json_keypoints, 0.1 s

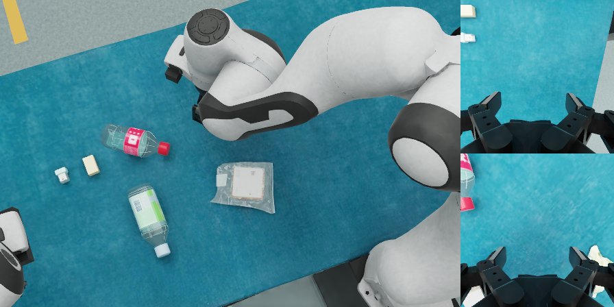R 490 -33 108, 3 0 -100, 65 -76 2, 85. L 305 440 200, 0 -1 -100, -100 0 0, 85. Camera 60 100 1191, 27 -10 -96, -39 -92 -1
{"right": {"points": [486.1, -32.2, 228.0, 456.1, 7.3, 106.8, 524.3, -72.4, 109.3]}, "left": {"points": [305.8, 440.8, 320.0, 252.9, 440.2, 200.2, 357.6, 439.8, 199.8]}}

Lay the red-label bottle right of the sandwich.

{"right": {"points": [497.2, 18.8, 221.1, 462.0, 57.1, 100.9, 533.8, -19.6, 101.3]}, "left": {"points": [305.8, 440.8, 320.0, 252.7, 440.3, 200.3, 357.4, 439.8, 199.7]}}
